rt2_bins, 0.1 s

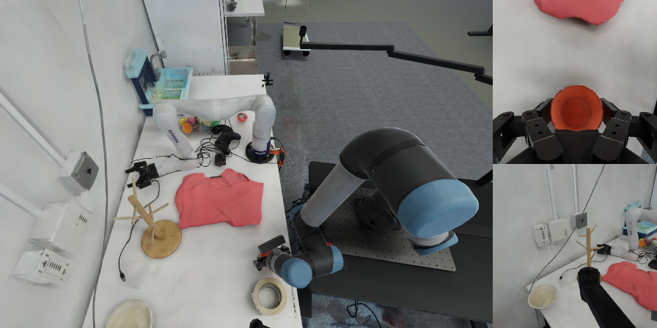R 448 124 38, 21 -45 -87, -91 -42 0, 54. Camera 538 414 1010, -2 -61 -80, -100 3 0

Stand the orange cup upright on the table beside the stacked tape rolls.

0 128 128 133 129 127 128 1
